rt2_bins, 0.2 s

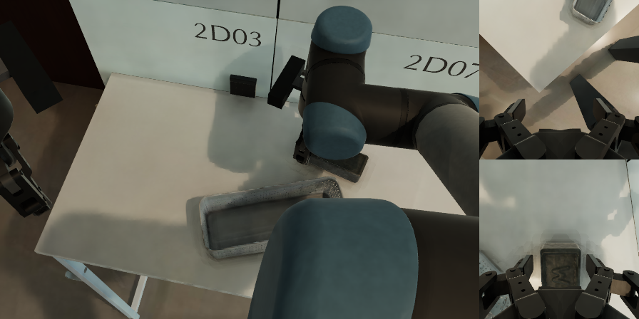R 608 -80 34, 0 0 -100, 96 -27 0, 66. L 334 248 299, 0 -2 -100, -67 -74 1, 85. Camera 160 -35 754, 47 10 -88, 20 -98 0

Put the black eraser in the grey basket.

0 128 128 128 128 128 128 177 128 128 128 128 128 128 0
